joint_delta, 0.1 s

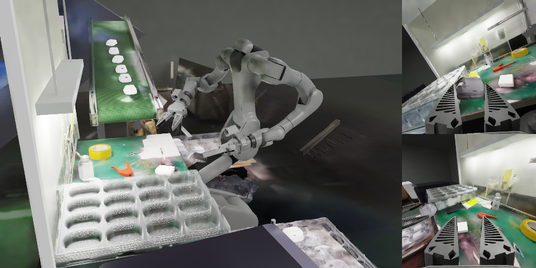R joints -97 -57 -12 -153 57 -38 -13, 433 22 459, 65 67 -38, 72 -70 -1, 75. L joints 154 -6 -10 -134 20 -20 3, 342 298 398, 99 9 -11, 4 -90 -43, 84. Camera 883 1744 1064, -33 -88 -34, -94 35 0

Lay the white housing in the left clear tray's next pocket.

R500500500500500500500501 L533492464522427463537496
